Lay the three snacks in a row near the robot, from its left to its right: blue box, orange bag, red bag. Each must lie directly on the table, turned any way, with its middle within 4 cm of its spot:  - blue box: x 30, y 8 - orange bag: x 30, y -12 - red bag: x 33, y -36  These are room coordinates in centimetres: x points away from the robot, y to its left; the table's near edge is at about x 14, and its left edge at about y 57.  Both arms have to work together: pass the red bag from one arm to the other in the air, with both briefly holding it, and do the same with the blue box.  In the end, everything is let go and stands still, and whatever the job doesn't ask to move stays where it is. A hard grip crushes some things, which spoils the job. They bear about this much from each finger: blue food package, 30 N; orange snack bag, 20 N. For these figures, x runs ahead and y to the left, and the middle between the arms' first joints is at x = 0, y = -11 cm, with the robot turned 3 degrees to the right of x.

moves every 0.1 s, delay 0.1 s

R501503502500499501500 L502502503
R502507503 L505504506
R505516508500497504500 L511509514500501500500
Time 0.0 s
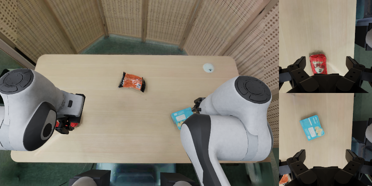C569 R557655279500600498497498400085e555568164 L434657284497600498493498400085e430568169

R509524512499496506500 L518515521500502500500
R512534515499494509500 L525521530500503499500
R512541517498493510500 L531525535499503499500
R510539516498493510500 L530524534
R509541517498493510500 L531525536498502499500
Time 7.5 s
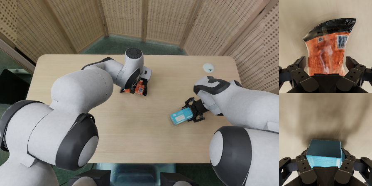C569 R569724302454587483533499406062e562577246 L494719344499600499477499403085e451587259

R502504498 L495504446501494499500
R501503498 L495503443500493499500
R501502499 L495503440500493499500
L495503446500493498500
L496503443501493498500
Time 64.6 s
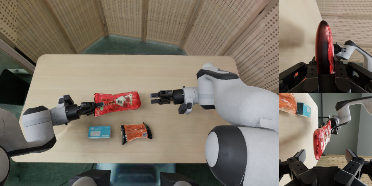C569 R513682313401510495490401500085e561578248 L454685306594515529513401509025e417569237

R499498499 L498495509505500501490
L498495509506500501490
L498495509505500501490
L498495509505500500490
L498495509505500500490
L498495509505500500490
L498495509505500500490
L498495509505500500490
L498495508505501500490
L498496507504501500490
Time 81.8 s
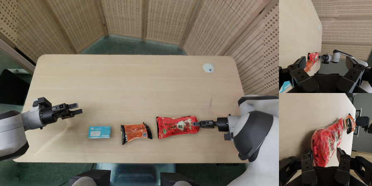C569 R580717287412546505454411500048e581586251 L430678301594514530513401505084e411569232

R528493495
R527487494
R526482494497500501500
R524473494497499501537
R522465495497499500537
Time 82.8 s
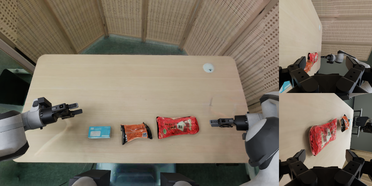C569 R595702287412547505453412500085e583582245 L430678301594514530513401505084e411569232

R502489493
R501493493497500501500
R500495492497500501500
R500495492
R501495493
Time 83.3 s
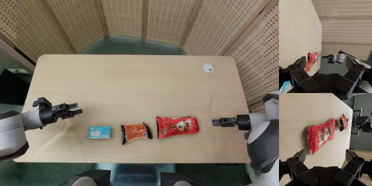C569 R595701287412547505453412500085e583581244 L430678301594514530513401505084e411569232

R501495493
R501495493
R501496493
R501496493
R501496494
R501496495
R500496496
R500496497
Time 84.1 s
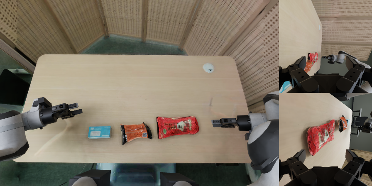C569 R595700285412547504453412502085e583581243 L430678301594514530513401505084e411569232

R500496498
R499497499
hold
hold
R498501499
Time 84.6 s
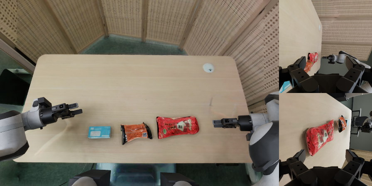C569 R595699285412547504453412503085e583580243 L430678301594514530513401505084e411569232

R499502500
hold
hold
hold
hold
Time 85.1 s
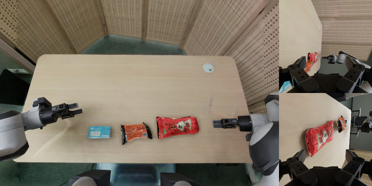C569 R595699285412546504454411503085e583580242 L430678301594514530513401505084e411569231

hold
hold
hold
hold
hold
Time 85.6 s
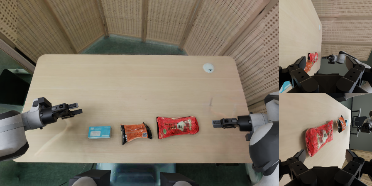C569 R595699285411546504454411503085e583580242 L430678301594514530513401505084e411569231

hold
hold
hold
hold
hold
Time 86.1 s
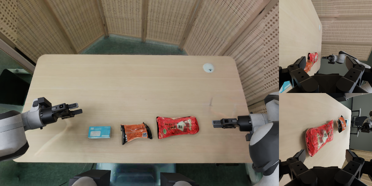C569 R595699285412546504454411503085e583580242 L430678301594514530513401505084e411569231

done
